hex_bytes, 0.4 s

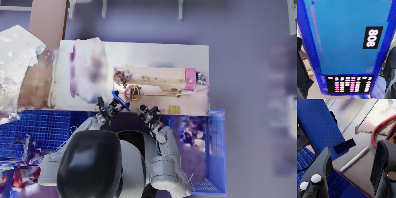R -64 1126 100, -69 5 72, 60 60 53, 45. L -178 1101 134, 78 -9 62, 43 -63 -64, 82. Camera 1245, 0 99 14, 100 0 0

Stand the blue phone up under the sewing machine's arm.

6F66BE8078CA9505379EC82C77475FA1D7DC5278B3
